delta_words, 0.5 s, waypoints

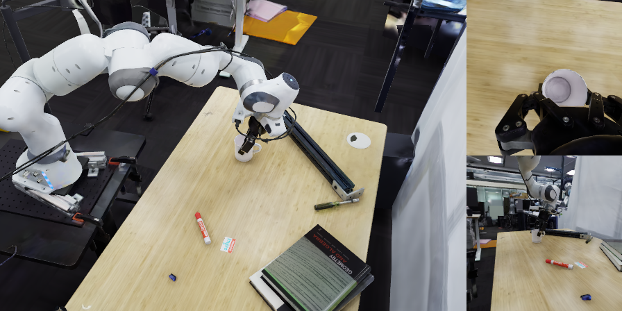R 35 1005 1042, -41 90 11, 26 0 97, 72. Camera 1061, 0 71 70, 100 0 0

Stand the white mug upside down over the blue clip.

R left 11 up 19 near 17 tipnear 5 cw 10 tipright 14 close 41
